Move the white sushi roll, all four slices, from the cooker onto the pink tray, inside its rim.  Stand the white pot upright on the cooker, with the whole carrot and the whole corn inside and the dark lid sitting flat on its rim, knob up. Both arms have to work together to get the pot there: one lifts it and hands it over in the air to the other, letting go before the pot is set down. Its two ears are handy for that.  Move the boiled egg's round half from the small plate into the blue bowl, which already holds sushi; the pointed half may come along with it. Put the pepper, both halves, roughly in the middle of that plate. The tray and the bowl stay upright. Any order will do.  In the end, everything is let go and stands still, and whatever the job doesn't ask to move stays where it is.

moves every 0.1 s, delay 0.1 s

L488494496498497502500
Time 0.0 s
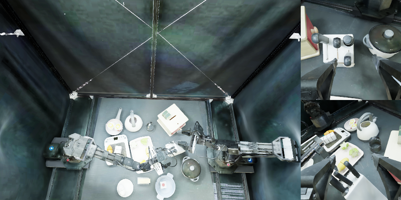C564 R541753317409530528537532587061 L534773294579550535541499409062

L475489491496495503500
L466483484493492503500
L464480476491491503500
L470484478493492503500
L473486479490489503500
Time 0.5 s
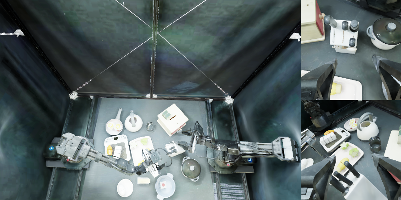C564 R541753317409530528537532587061 L522770289571559540553494415062

L475488479488486503500
L473491476486485503500
L472493473485484503500
L470496472484483504500
L469498472485483504500
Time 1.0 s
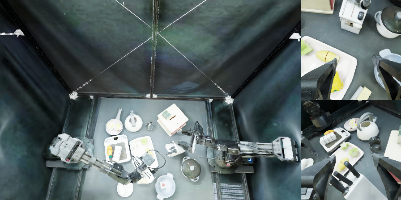C564 R541753317409530528537532587061 L510771282556571543571487431062

L468500473485483504500
L469499472485484504500
L470500473485484504500
L469500472485484505500
L468501472485484505500
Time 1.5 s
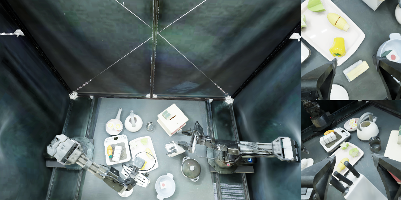C564 R541753317409530528537532587061 L493775272535585539590482459062

L467503474485484505500
L478500481490490503500
L476502482491490504500
L471506482489487505500
L477505485492491504500
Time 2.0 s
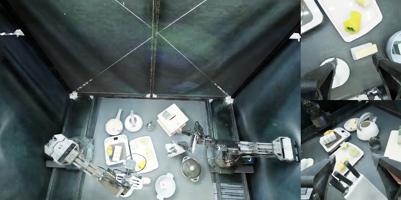C564 R541753317409530528537532587061 L481778263520593530597484483062

L476504483491490504500
L472505481489487505500
L469506478486484506500
L471507479486484506500
L481505486491490504500
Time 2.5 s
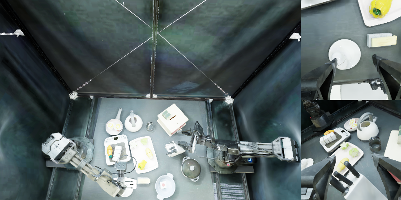C564 R541753317409530528537532587061 L471781257509598519599490504062

L485506487492492503500
L485508487492492503500
L486508488492491502500
L488507489493493502500
L492504493496496501500
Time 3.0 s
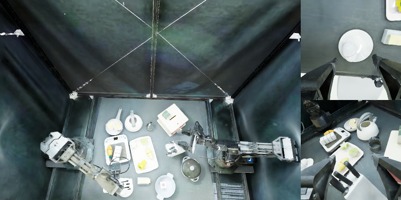C564 R541753317409530528537532587061 L464785252501600508598497520062

L495505495496497501500
L497506496496496501500
L497507496496496501500
L498508498497496501500
L499509498497495501500
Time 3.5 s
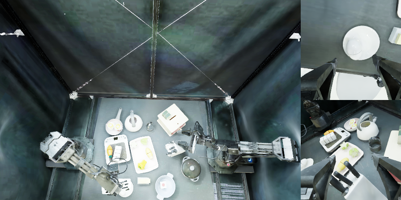C564 R541753317409530528537532587061 L463787250500600503597499524062

L499508500497495501500
L498507500498497502500
L499505501
L501504501
L500504501
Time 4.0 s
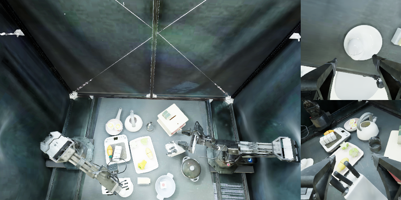C564 R541753317409530528537532587061 L462788250499600500596501527062

L500503501
L500503501
L501502501
L500503500
hold
L500503501
L500503501
L500503500
L500503501
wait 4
L502503498497499499500
L502505496494498498500
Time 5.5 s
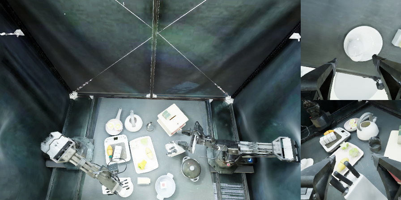C564 R541753317409530528537532587061 L462789250498600500596502528062

L504507494489497496500
L504508494487496495500
L506510494489496495500
L505514495493497496500
L503518497497498498500
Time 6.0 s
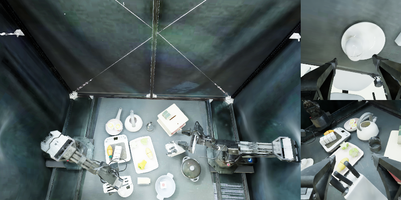C564 R541753317409530528537532587061 L464795248504599485595501532062

L500523498
L500523499
L500523499
L499515499
L499506499
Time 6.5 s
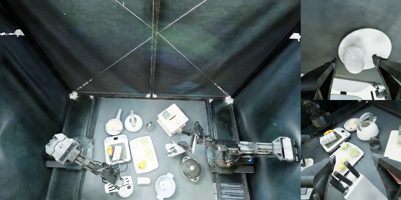C564 R541753317409530528537532587061 L464804248505599485594501533062

L499502499
L498501499
L499500499500501500495
L500499499499501500495
L499500499500500500490
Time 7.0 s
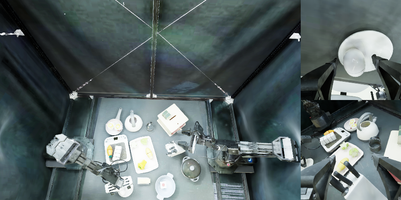C564 R541753317409530528537532587061 L464804248505599485594501533059

L500499499500500500490
L499500500500500500490
L499500499500500500490
L499500499500499500490
L499500499500499500490
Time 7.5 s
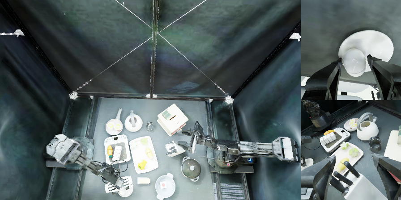C564 R541753317409530528537532587061 L464805248505599484595501532040

L500499499500500500490
L499500499500500500490
L499500499500500500490
L499500499500500500495
L500499499500500500495
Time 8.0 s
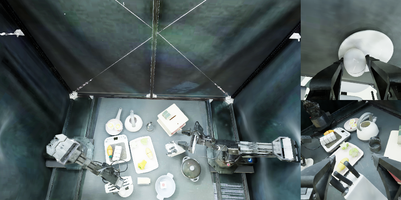C564 R541753317409530528537532587061 L464805248505599484595501533036

L503485497502504497495
L506471496504508494505
L516458496506513491500
L523452495508517489500
L531459498509518489500
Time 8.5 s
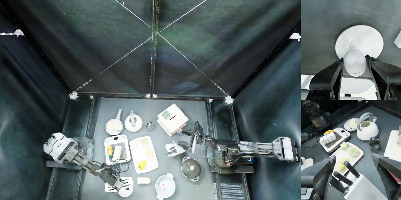C564 R541753317409530528537532587061 L467797249508599490597494523036

L537466499509518488500
L529477498506512491500
L531484499506511492500
L537486501507512492500
L540487501507512492500
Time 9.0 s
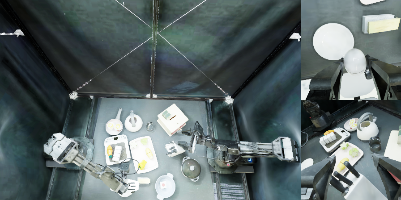C564 R541753317409530528537532587061 L479788250519598499598481499036

L543486503506512491500
L545487504507512491500
L543486504506511491500
L544486504507512491500
L545485505507512491500
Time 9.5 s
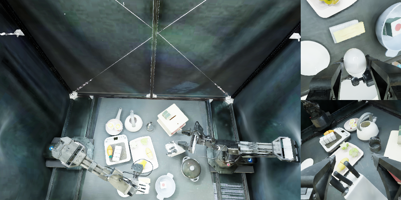C564 R541753317409530528537532587061 L497785252529595506593473477036

L543485504507511491500
L544484505507512491500
L546483504507513491500
L544483504506512491500
L544482505507512490500
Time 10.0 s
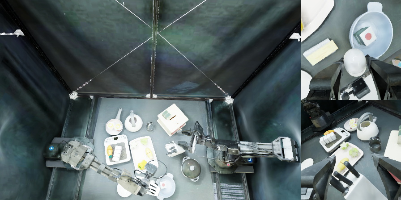C564 R541753317409530528537532587061 L513783254539592510584469456036

L546481503507513489500
L541482503506511490500
L538482503506511490500
L534484502506511490500
L531485502506511490500
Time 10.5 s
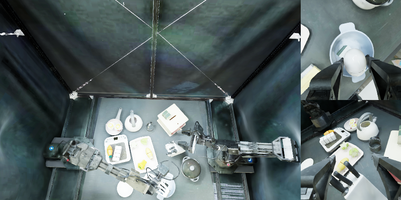C564 R541753317409530528537532587061 L528782257549586512572467439036

L523485499504508491500
L518488500503506493500
L514491499502505494500
L512494499501504495500
L511493500501504495500
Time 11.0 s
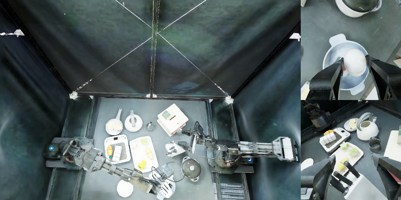C564 R541753317409530528537532587061 L533783257554583511565467431036

L511494501501503495500
L509495500502503496500
L509496500502504496500
L507494501501503496500
L506491500501502496500
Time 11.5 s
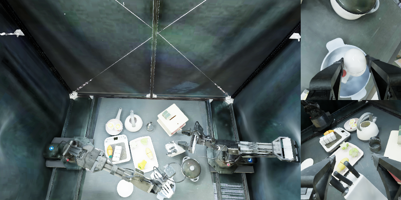C564 R541753317409530528537532587061 L536785257557582511561467428036

L504492501
L503491499
L503491499
L503490499
L503490499
L503490499
L503490499
L503490498
L503490498
L503489499
L503489499
L503490498
L503490499
L503490499
L503490499
L503490498
L503489498
L503490498
L503489498
L503490499
L503489499
L503489498
L503490498
L503489499
L508493494
L514496492499500497500
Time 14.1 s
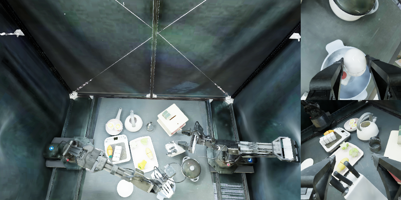C564 R541753317409530528537532587061 L537787258557581511560468427036

L514499492499500496500
L511502492499500496500
L506505493499501497500
L504506495
L502501496
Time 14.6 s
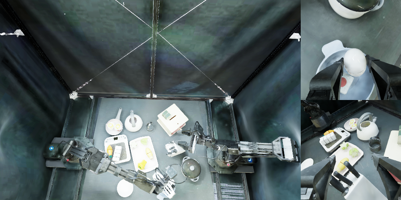C564 R541753317409530528537532587061 L539794257557581511560468427036

L502496496
L503491496500501498514
L503490496500501498510
L503488496499501498505
L503487495
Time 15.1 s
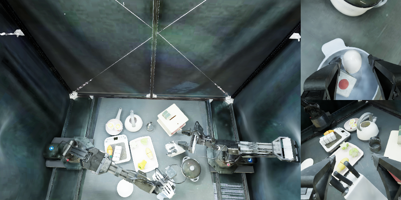C564 R541753317409530528537532587061 L538796257556582511561468427047

L505486496499501497500
L504488497500501497500
L506471496499500499500
L507455495497499501500
L495445503495497507516
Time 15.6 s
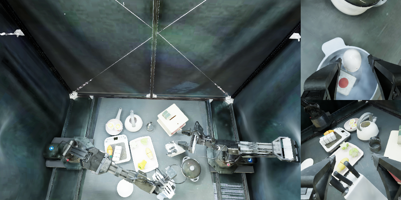C564 R541753317409530528537532587061 L538793256554584511562470427046

L481442513494495511516
L473454520494495511509
L471466521495496508500
L469480521496497507500
L476486515497498504500
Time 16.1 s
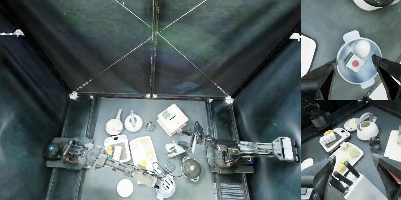C564 R541753317409530528537532587061 L527784263536593509571479433061

L475485515497498504500
L471487517497498505500
L468485521497497506500
L467486523497497507500
L466487524497497507500
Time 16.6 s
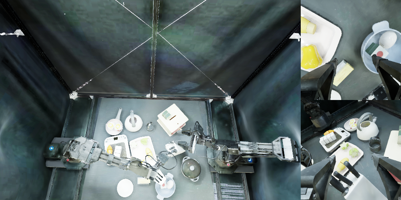C564 R541753317409530528537532587061 L514784271523597507576487436061

L466488522497497507500
L469493520497497508500
L472496518497497508500
L476498514497497507500
L481497512497498505500
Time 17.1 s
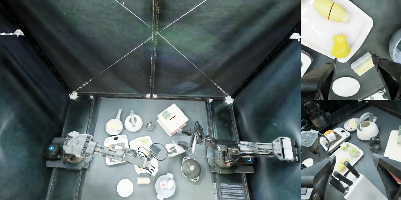C564 R541753317409530528537532587061 L498786281506600503580497441061

L489494507
L494497505499499501500
L497499503499499501500
L499501502
L499503502499499501500
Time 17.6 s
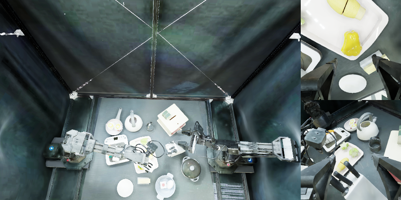C564 R541753317409530528537532587061 L494787283501600501581500442061

L499504501
L499505501499499501500
L499505501499500501500
L500503501
hold
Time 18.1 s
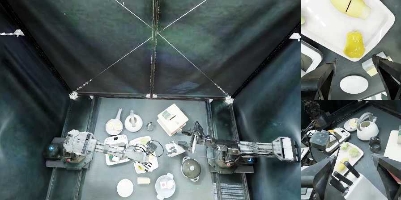C564 R541753317409530528537532587061 L493791283498600500582502443061

L501498500
L502497500
L501498500
L502497500
L501497500
L501497501
L502497501
L501497500
L501497500
L501498501
L501497500
L501498500
L502497500
L501497500
L501498500
L501498500
L501497500
L501498500
L501497501
L501498500
L501498500
L501497500
L501497500
L500498500
L503507502500498500500
L506515502
L505523503
L503526501
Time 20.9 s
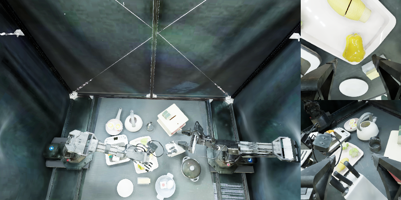C564 R541753317409530528537532587061 L494794284499600500582501443061

L501526500
L500526500
L500518500
L500509500
L499503500
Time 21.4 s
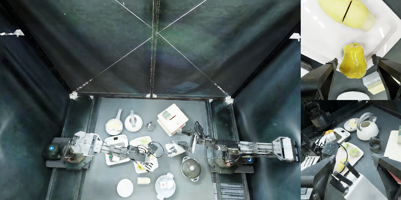C564 R541753317409530528537532587061 L495803284499600500582501443061

L499502501
L498502500501499500495
L499502501501499500495
L499501501500499500490
L499500499500499500490
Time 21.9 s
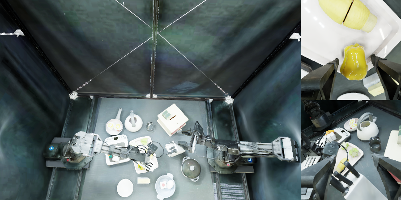C564 R541753317409530528537532587061 L495803284499600500583501444055

L500500499500499500490
L500500499500499500490
L500500499500499500490
L500501499500499500490
L499500499500500500490
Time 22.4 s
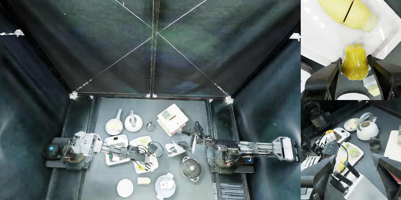C564 R541753317409530528537532587061 L495803284499600500583501444044

L499501499500500500495
L499500499500500500495
L502485499500498499495
L505471497500497498505
L493462485500495499500
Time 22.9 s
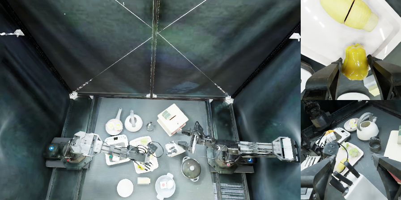C564 R541753317409530528537532587061 L494801284498600500584502445043

L481459473500493499500
L475470464500495499500
L472483460500497500500
L473491463500497500500
L473494465500497500500
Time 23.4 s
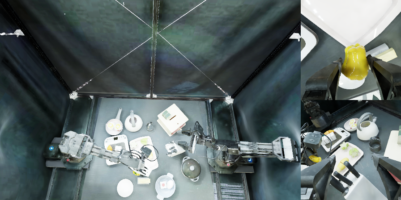C564 R541753317409530528537532587061 L486791274498600501588502453043

L474495464500497500500
L475495464500497499500
L475498465500497500500
L477499469500497499500
L480500474
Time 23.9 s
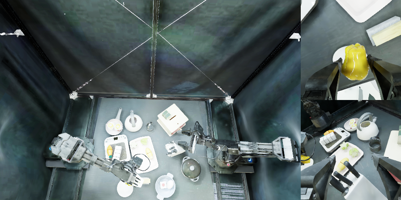C564 R541753317409530528537532587061 L475790259498600501591502459043

L484500478499498499500
L487500483
L491502487500499500500
L492505490
L494507492500499500500
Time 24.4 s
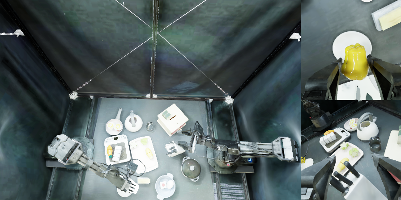C564 R541753317409530528537532587061 L471791253499600501592501461043

L494508494
L494509494
L493510493
L494510493
L495507495
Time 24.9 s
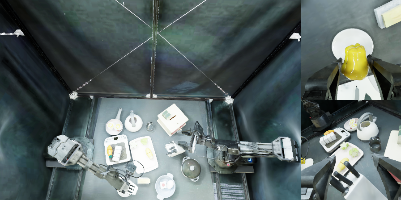C564 R541753317409530528537532587061 L470794251500600500593500462043

L496505496
L496503497
L496503497
L496503497
L496503497
L496503497
L497503498
L498502499
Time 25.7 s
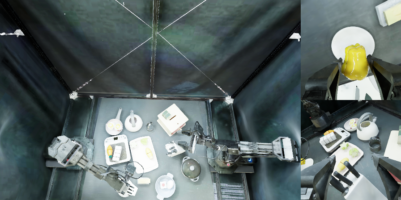C564 R541753317409530528537532587061 L469795250499600500593501462043

L498501499
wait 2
R497497490500496499491 L499508500
R495495480500491498491 L500516500
R493492467501485496494 L500521501
R493491459501481495500 L500521501
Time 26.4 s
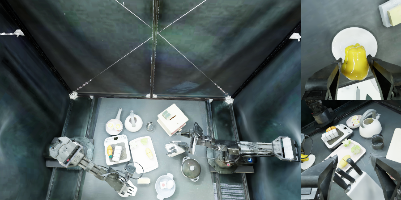C564 R540753313408533522533532589053 L469798250499600501593502462043

R495492468501486497500 L500515501
R498494467502485496500 L500507500
R500494462502483494500 L501503500
R500495470502487495500
R504496470503486495500 L501500500500499500514
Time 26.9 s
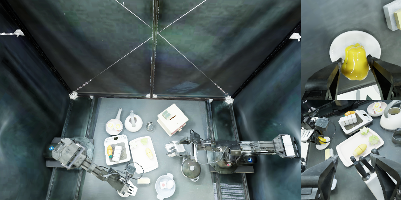C564 R540753298409541501514529595053 L468803250499600501593502462043

R508498466504484493500 L500500501500499500513
R512499463504482491500 L504484499499498499508
R514500466505483490500 L506470497499497498500
R512500476504488492500 L507468496499497498500
R512501481504490493500 L508462500498497497500
